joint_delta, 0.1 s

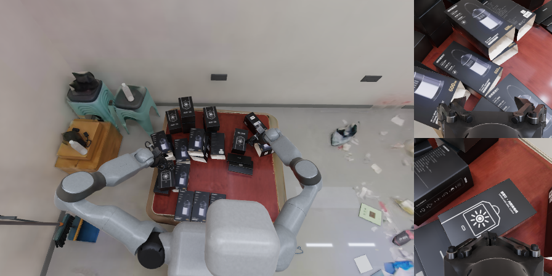R joints 28 54 -97 53 78 -22 -36, 690 -226 84, 29 37 -88, 78 -62 0, 0. L joints 111 32 -48 -106 -87 21 11, 476 264 171, 35 -36 -87, -71 -70 0, 89. Camera 10 46 1368, 48 0 -88, 5 -100 2

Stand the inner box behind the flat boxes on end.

R493503500495500504502500
